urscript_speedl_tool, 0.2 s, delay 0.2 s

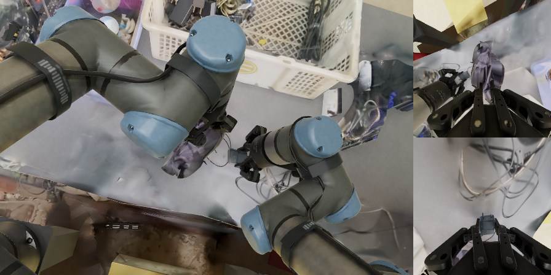R 224 827 152, -21 98 3, -19 -1 -98, 37. L 101 679 200, 8 99 -6, -84 10 54, 18. Camera 849, 16 96 24, 99 -16 0

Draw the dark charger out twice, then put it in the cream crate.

speedl(in_tool([0.006, 0.001, -0.004, -0.02, 0.01, -0.03]), a=5) # right
rq_move(254) # right
speedl(in_tool([-0.013, -0.066, 0.036, 0.00, 0.00, 0.00]), a=5) # left
rq_move(254) # left
